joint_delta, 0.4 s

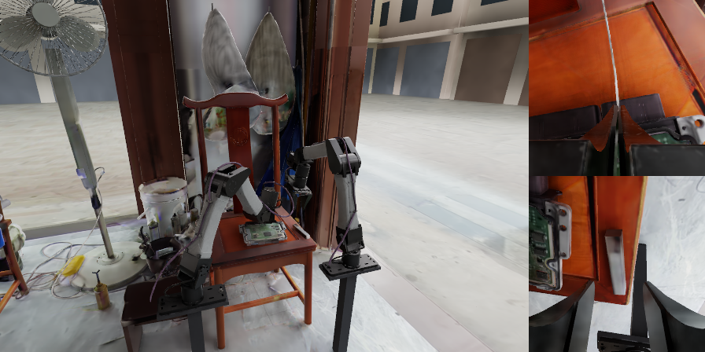R joints 8 104 83 -60 -6 5, 331 -216 527, 14 13 -98, 7 -99 -12, 43. L joints -53 120 61 35 -33 -12, 379 -79 469, 89 -28 -35, -31 -95 -3, 1. Camera -738 280 1094, 90 -28 -34, -30 -95 0

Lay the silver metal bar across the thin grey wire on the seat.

R544532482462542500501 L496497501508493492499
